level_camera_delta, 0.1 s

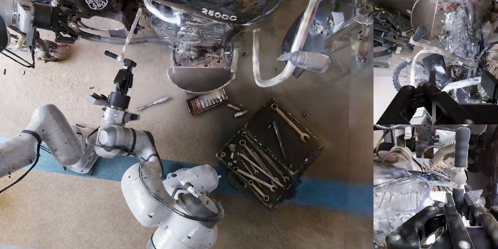R -207 1029 366, 26 -19 95, -12 -98 -16, 19. L -330 939 461, 85 52 2, -3 1 100, 68. Camera 1447, 0 99 14, 100 0 0

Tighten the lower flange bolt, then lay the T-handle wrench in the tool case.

R490510509501504506481 L497498509502497489501
